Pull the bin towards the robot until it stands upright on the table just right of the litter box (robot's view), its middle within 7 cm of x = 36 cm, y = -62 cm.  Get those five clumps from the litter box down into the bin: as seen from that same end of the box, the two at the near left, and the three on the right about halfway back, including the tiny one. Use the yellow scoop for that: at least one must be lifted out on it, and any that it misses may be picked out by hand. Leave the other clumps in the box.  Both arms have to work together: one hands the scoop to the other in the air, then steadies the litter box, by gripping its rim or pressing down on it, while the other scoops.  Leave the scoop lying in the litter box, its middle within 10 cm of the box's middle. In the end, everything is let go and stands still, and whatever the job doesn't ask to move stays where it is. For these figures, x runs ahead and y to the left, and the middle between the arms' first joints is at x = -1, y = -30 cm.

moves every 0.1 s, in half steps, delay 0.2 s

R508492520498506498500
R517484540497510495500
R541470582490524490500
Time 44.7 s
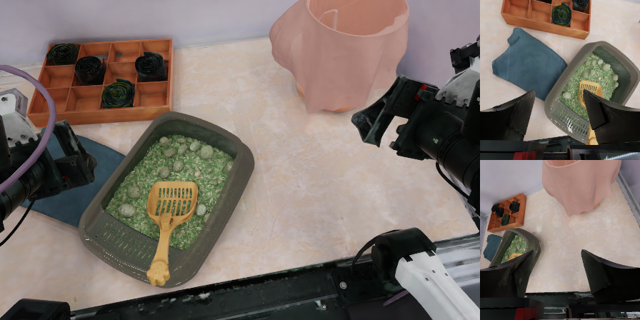C558 R550610343478539590592538506089 L419629332496557582597481517089

R561452616487536483500
R572436641485542481493
R576436652486544477493
R584448651484548476490
R587456646485548475494
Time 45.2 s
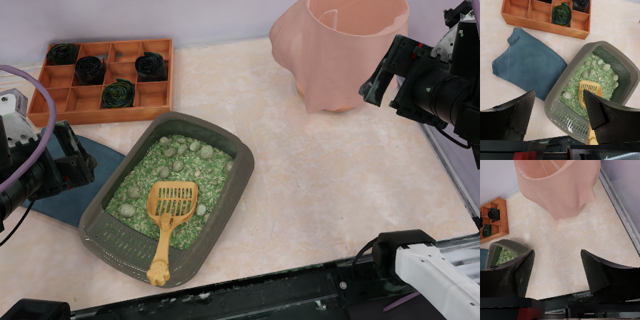C558 R557610360495555583594530485085 L419629332496557582597481517089

R587468638482548476487
R583478627480548476491
R573478612485542481488
R562482596487538483493
R549478573494528489493
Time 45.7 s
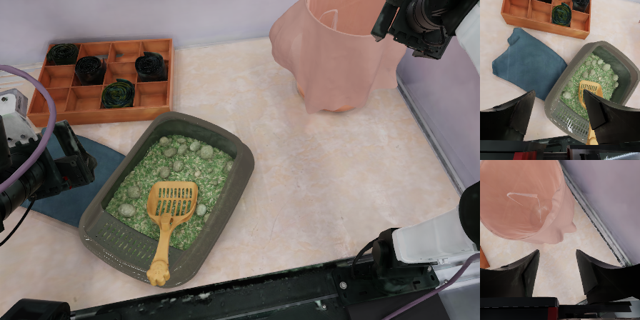C558 R569608391522567571591513460068 L419629332496557582597481517089

R537470558501522494500
R529470528505516497500
R523472509505512497500
R521476496505510497500
R520476494505510497500
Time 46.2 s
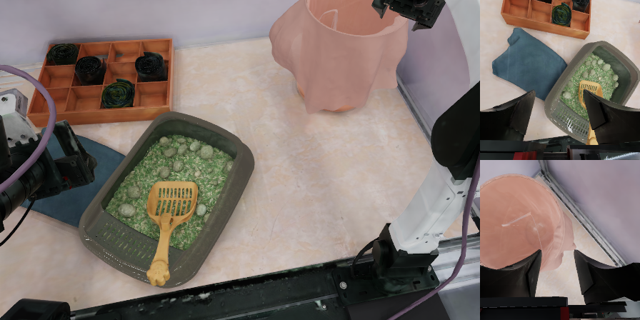C558 R574609407532570564587506450061 L419629332496557582597481517089

R519476498507510497500
R519476498507510497500
R517476497507508497500
R511482498505506497500
R505490497
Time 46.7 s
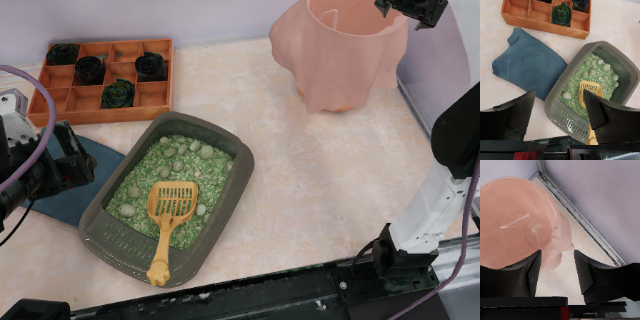C558 R575607406534569564585506448061 L419629332496557582597481517089

R500494498
hold
R496498499
R496498499
R496498499
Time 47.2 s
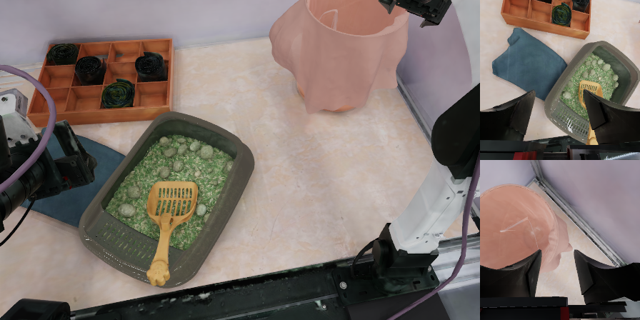C558 R577606406536568564584506446061 L419629332496557582597481517089

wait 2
R500504518506498501500
R503510537512498502500
R509532555512496502500
R515562566508496502500
R520584561500496500490
R521594557494496501490
R514586544492494500488
R510572531492494500494
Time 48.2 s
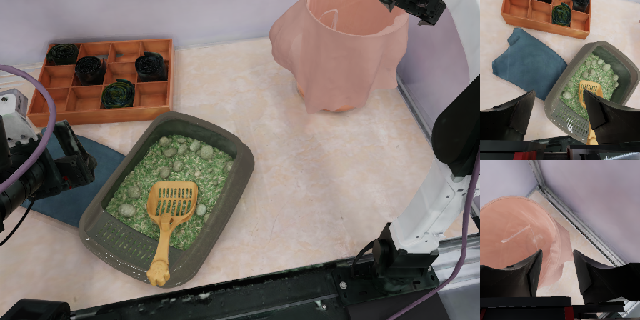C558 R579610413537565567583509445055 L419629332496557582597481517089

R505554517492494500500
R502538513494494501500
R500536510494496501500
R500536510494496501500
R500536510494496501460
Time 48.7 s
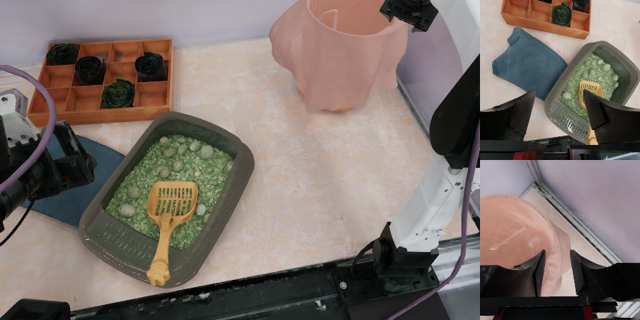C558 R581617416537566565583507445046 L419629332496557582597481517089

R500536510494496501460
R500536510494496501467
R498534508493496503500
R499534506493496503500
R497534504493498503500
